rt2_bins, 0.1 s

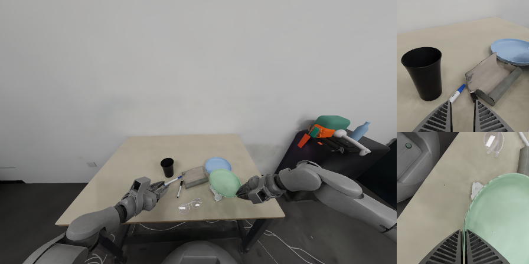R 388 -197 75, 30 39 -87, 73 50 47, 4. L 413 195 112, 77 -35 -53, -42 -91 0, 31. Base. Camera 49 24 676, 85 0 -53, 1 -100 1

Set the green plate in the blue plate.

0 138 134 127 128 128 130 255 128 128 128 128 128 128 187 128 128 128
